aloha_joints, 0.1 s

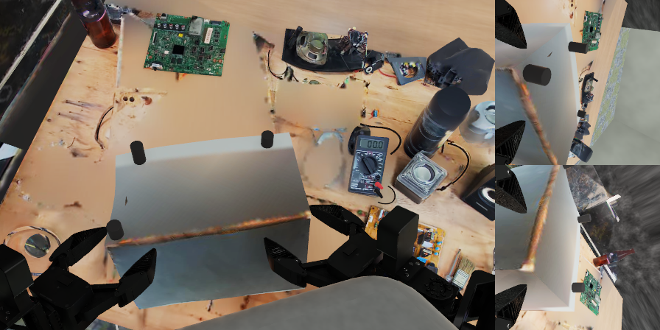R joints 7 -60 41 -130 -56 7 -12, 336 -53 230, 61 66 -44, 58 -75 -32, 92. L joints 48 32 12 -138 41 27 -13, 318 178 234, 71 -54 -45, -43 -84 32, 92. Camera 147 9 975, 36 -1 -93, -3 -100 0
[0.836, 0.551, 0.207, -2.402, 0.720, 0.466, -0.229, 1.00, 0.130, -1.052, 0.720, -2.270, -0.971, 0.126, -0.207, 1.00]

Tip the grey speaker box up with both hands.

[0.816, 0.556, 0.213, -2.410, 0.746, 0.482, -0.234, 1.00, 0.109, -1.044, 0.714, -2.284, -0.999, 0.151, -0.203, 1.00]
